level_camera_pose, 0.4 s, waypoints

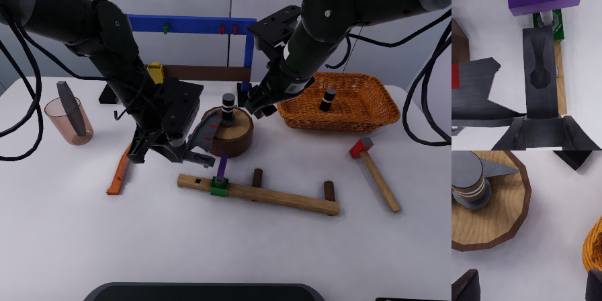R 98 294 383, -11 91 41, 76 -19 62, 67. L -79 346 298, 34 94 -7, -24 2 -97, 24. Camera 439, 2 76 65, 100 -3 0
R525574346489591541576481562067 L480587324534594493476502403024

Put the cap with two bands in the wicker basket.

R510568350479594528574497567067 L480587324534594493476502403000
